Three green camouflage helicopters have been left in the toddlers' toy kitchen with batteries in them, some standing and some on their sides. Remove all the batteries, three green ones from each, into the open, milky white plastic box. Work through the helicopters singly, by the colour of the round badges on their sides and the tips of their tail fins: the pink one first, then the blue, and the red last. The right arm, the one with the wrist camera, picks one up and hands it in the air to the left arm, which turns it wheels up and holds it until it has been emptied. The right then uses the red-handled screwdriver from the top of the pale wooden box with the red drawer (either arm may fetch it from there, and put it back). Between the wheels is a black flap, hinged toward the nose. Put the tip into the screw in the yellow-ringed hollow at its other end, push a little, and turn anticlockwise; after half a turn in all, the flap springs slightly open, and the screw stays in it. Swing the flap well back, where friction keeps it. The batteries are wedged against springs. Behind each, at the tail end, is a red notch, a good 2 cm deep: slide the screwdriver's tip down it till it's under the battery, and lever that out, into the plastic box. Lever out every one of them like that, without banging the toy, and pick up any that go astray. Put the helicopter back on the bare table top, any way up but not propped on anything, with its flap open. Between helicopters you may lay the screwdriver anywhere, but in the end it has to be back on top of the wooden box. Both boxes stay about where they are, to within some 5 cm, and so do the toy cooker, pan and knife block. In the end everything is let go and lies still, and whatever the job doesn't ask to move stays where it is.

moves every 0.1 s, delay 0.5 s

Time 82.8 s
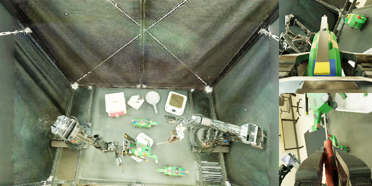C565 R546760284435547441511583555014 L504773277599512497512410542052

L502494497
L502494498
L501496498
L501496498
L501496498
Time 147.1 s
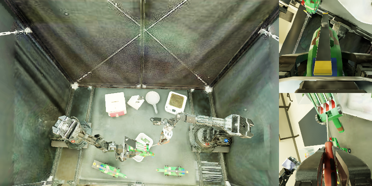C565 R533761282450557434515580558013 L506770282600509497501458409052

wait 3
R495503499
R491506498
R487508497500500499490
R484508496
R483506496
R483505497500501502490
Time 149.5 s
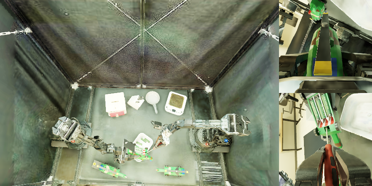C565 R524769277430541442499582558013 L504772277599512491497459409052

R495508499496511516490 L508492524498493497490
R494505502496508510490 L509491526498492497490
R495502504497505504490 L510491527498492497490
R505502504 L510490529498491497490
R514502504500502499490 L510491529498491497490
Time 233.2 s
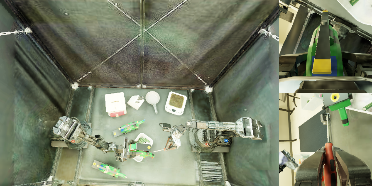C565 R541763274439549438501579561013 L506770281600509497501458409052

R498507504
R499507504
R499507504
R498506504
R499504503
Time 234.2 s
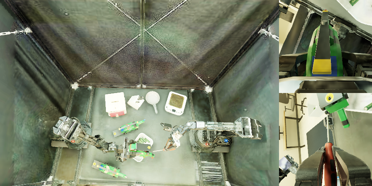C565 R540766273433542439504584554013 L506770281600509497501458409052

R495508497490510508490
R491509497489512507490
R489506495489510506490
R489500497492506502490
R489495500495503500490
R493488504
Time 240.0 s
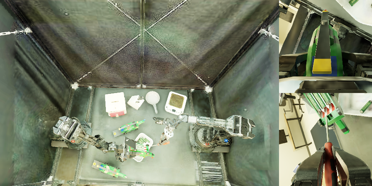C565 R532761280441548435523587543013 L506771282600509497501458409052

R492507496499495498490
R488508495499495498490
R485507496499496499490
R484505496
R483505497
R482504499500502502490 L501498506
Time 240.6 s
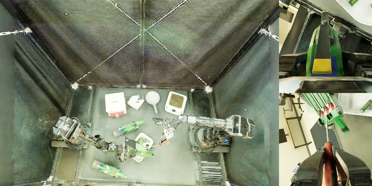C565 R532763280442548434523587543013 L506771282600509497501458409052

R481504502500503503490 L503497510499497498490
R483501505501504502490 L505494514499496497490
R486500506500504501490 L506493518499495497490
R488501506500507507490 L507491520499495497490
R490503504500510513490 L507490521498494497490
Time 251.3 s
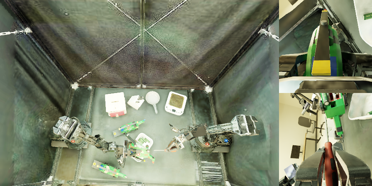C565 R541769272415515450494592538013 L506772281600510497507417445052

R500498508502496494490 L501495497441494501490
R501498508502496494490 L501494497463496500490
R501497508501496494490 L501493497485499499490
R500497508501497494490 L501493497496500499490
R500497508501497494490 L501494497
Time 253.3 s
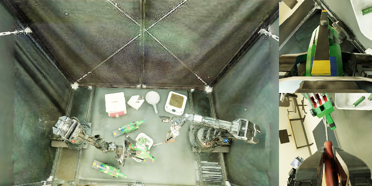C565 R540763283438544435520589541013 L506771281600509497503435424052

R492501498 L500503500
R492501498500499499490 L500503500
R492501499500499498490 L500502500
R494501500 L500502500
R498500499
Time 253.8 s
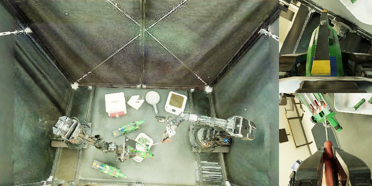C565 R536764283441547434523588542013 L506770281600508497500456410052

hold
hold
hold
R495502498
R491505496500501500490
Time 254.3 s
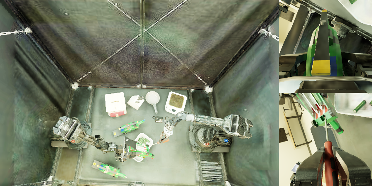C565 R533764283443548433524587542013 L506770281600508497500457410052

R487507495
R486508495
R486507496
R487507495
R487505496500501501490
R488505496500501502490
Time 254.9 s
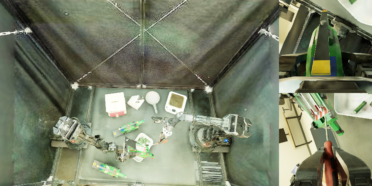C565 R531765282443549434525587542013 L506770281600508497500457410052

R493503498
R497501499
R499502498499503507490
R500505497499506513490
R502508496499509515490
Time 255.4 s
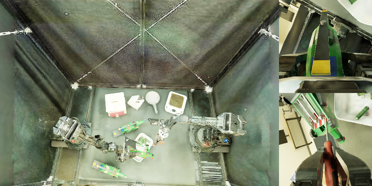C565 R525769280442548434526587542013 L506770281600508496500457410052

R503507497498511515490
R504507497498511515490
R504506498497511516490
R504508498497511516490
R503508498496511515490
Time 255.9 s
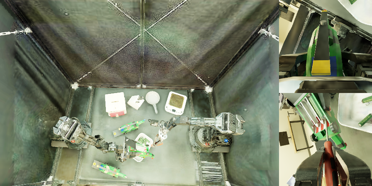C565 R523770279435542437517589542013 L506770281600508497500457410052

R502508498496511515490
R503509498496510515490
R503508498497510516490
R503509498497510516490
R504507498498507510490
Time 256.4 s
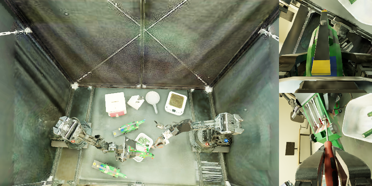C565 R522773277418522447498591541013 L506770281600508497500457410052

R506505501499504504490
R516505501500501499490
R525504501
R534503502501499496490
R540501502501498496490
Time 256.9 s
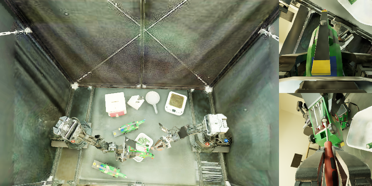C565 R519775276409499459481590539013 L506770281600509497500457410052

R543495506501495492490
R541492509500495488490
R536493510502495488490
R526496507502494488490 L500500501478498501490
R517496506503494488490 L501499500456495502490
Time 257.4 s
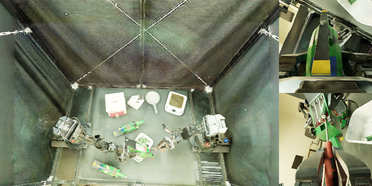C565 R526776275409499459482590539013 L506770281600509497501457410052

R511495506503494487490 L501499500445494502490
R507492507503493488490 L500499499443494502490
R504496506503495493490 L500498498463497501490
R503497506503496494490 L500497497467497501490
R503496504502496493490 L500498497465497501490
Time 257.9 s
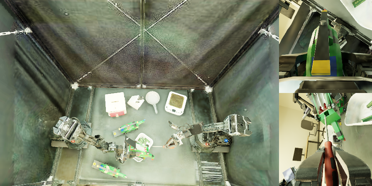C565 R540772278413512452493593536013 L506771281600509497503442419052

R503494506502496492490 L500497497463497501490
R502495506502496492490 L501496497464497500490
R502495506502496493490 L501495497464497500490
R502495505501496493490 L501494496463497500490
R502496504501497495490 L501494497473498500490
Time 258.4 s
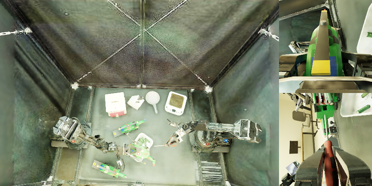C565 R543769279421525445504593537013 L505774280599511498510403477052

R501498504501499497490 L501494497465497500490
R501500502 L501493497452495500490
R500501502 L501493497465496500490
R500501502 L501493497485499499490
R500501502 L501493497496501499490
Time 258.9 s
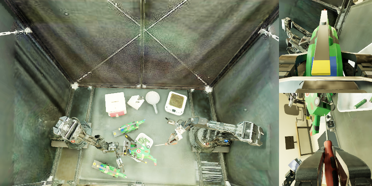C565 R544766281428535440512591539013 L505775278599512497512407533052

R500501502 L501493497
L501494496
L501494498
L501495498
L501496498
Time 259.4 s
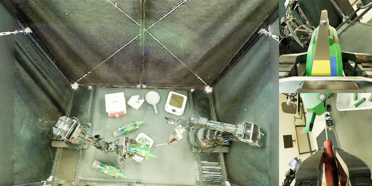C565 R545766281429536440513591540013 L505774276599513497511431571052

L501497499
L501498499
hold
hold
hold
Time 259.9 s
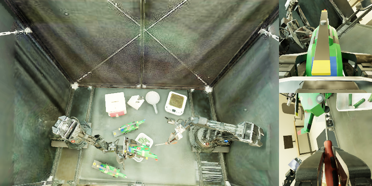C565 R545766282428536440513591540013 L505773276599512496511431572052

hold
R491497508503501500490 L492492498498502501490
R481493517507503500490 L483484497496505502490
R472490525510504500490 L474484496494508504490
R468489528511505500490 L470491497493510506490
R467490528512505499490 L468495499493510507490
R478492519508504500490 L478501502496506506490
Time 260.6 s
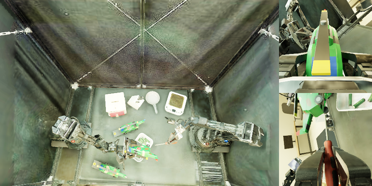C565 R544766282429536440513591540013 L505772275599511495511432572052

R478492517509503500490 L479507502496506507490
R474492520510503500490 L477513500495507509490
R468491525512504500490 L473514500495508510490
R476492519509503501490 L479513500497505508490
R475493518510503501490 L480518501497505508490
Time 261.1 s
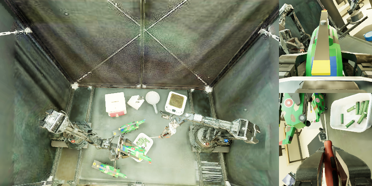C565 R533764293426545451518584551013 L495763272597514481523442578052

R471493521511503501490 L478523500495506510490
R467492525512504500490 L475525500494507511490
R475492519509503501490 L480521501497505509490
R475492519510503501490 L480526501497505509490
R471492522511504501490 L479530500496505511490
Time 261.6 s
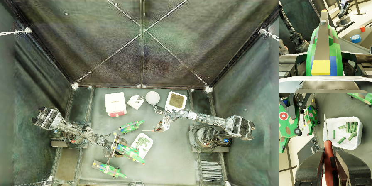C565 R522763303424552462522576561013 L486763270593520469537452580052

R467492524513504501490 L476534500495505513490
R474492518510503502490 L481528501497504510490
R474492518510503502490 L481531500496504510490
R471492522511504501490 L479537500495504512490
R467492525513505501490 L476543500494504514490
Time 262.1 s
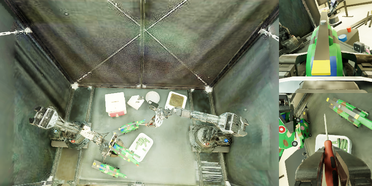C565 R511763314423558474527567570013 L477769268587527458549465580052

R474491518511503502490 L481535501496503511490
R474491519511503503490 L483532501497503510490
R470491521512503502490 L484533501497502510490
R466493525513504502490 L483536501497502510490
R474491518511503503490 L485530501497501508490
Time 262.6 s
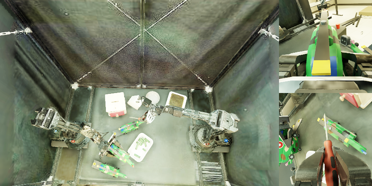C565 R499765325423563488533555577013 L468778267579535449559479578052

R473490518511503503490 L487526502498501507490
R470490521512503503490 L489525502499501506490
R466491524514504503490 L489526502500500506490
R473488517511502503490 L489522502500500505490
R473488516511502503490 L490522502500500505490
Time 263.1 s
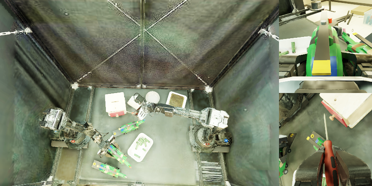C565 R488767336424565502538542582013 L463789266572540443565491576052

R469488519512503503490 L490523502500500504490
R466490523514503503490 L491525503500499504490
R473487516512501504490 L492520503500499504490
R473487517512501504490 L492519504500499504490
R469488519512503504490 L493519504501499503490
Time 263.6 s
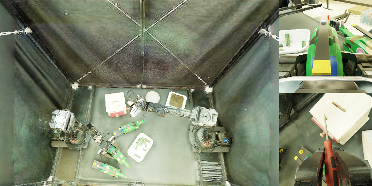C565 R477771347426565515544530585013 L461795266569541441566495575052

R465490521513503503490 L494520504
R473487514511501503490 L494516503
R474488513511501503490 L495511502
R473490516511502504490 L495508502
R473490515511502504490 L495506502
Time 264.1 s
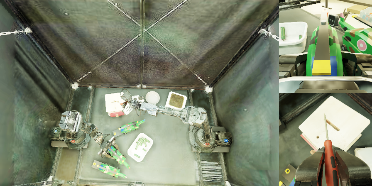C565 R467775358428563529549517586013 L460801266568542440567497575052

R478492509509501504490 L495506502
R483493504506501505490 L495506502
R486490500505500505490 L496505501
R488487498504499505490 L496503501
R491486497503499505490 L496502501
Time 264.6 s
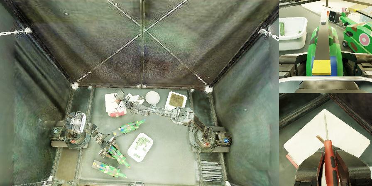C565 R456781368431560541553503585013 L460804266569543441566497575052

R493488496502499504490 L497502501
R495492495501499503490 L498501500
R495494494501499503490 L498501500
R496497494
R497499495
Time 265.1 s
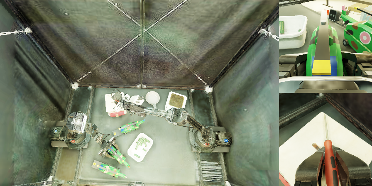C565 R452786372432556547555498583013 L460806266569543442566497575052

R498499494
R499500494
R499499494
R499499494
R499497494
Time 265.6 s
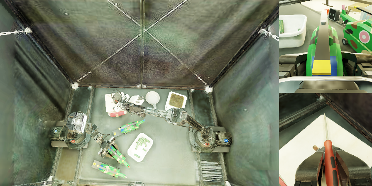C565 R451786372430554548555497583013 L459806267568544442566498575052

R499498494
R499499494
R499499494
R499498494
R499498494
R499498494
R499498494
R499499494
R499498494
R499500494
R498498493
R499498494
R499499494
R499498494499499501527 L500500500500500500514
R499498494499499500527 L500500500500500500511
R499499493499499500521 L500500500500500500510
R497499490500498500505
R497498489
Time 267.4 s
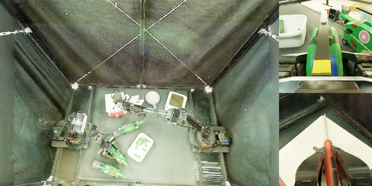C565 R450786373430553548555497584013 L459806267568544442566498575052

R497499489
R497498489
R498487488 L491494508
R500476486 L482488515
R505460483 L482475517
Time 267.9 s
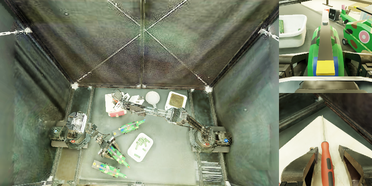C565 R451786374430553548556498583039 L459806266568544442566498575062

R508444482 L485468515
R515430483500500504500 L488456510
R521421483501500506500 L490448508
R526424482502500506500 L491442508
R527427480502500505500 L492441509504501499500
R519446486501500505500 L500460509505501497500
R509462492501500505500 L505480507505501496500
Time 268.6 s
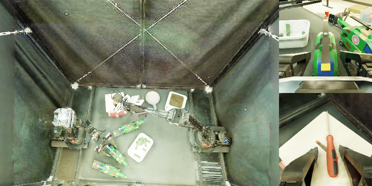C565 R454782369432557546554496584039 L453796272568543441566499575062

R504473498501500504500 L506492504503500498500
R503476501502500504500 L508493504
R502475501502500504500 L508494504
R501475501502500505500 L509494504
R501479501501500504500 L506496503
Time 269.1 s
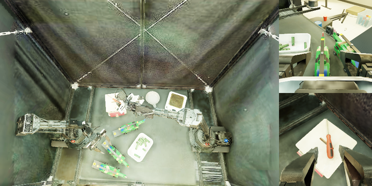C565 R462763362431556546554498584039 L447776274567545440567500575062

R500487501 L505497502
R500493500 L503499501
R500496501
R499497500
hold
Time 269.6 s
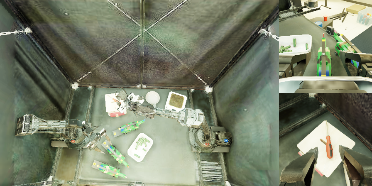C565 R463759361431555546554498584039 L448775274567545441567497574062

R500498500
R500498501
R499499500
hold
hold
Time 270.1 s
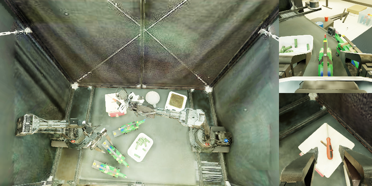C565 R463757361430554546554498584039 L449774275568545442566498575062

hold
hold
hold
hold
hold
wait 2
